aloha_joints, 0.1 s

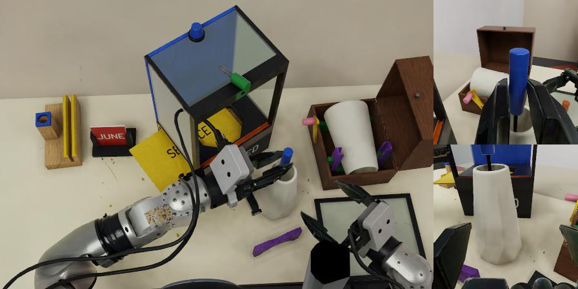R joints 14 -45 -11 -11 46 -5 43, 261 -198 100, 76 64 -13, 64 -76 -3, 79. L joints -61 30 -55 -7 -57 11 1, 299 -126 179, 37 -93 1, -93 -37 -1, 14. Camera -9 2 875, 44 -4 -90, -5 -100 1
[-1.060, 0.523, -0.951, -0.118, -0.988, 0.192, 0.022, 0.17, 0.239, -0.794, -0.188, -0.191, 0.800, -0.088, 0.753, 0.96]

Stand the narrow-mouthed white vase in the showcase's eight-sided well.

[-1.049, 0.521, -0.967, -0.112, -0.977, 0.185, 0.011, 0.00, 0.126, -0.664, -0.101, -0.006, 0.748, -0.282, 0.931, 0.98]
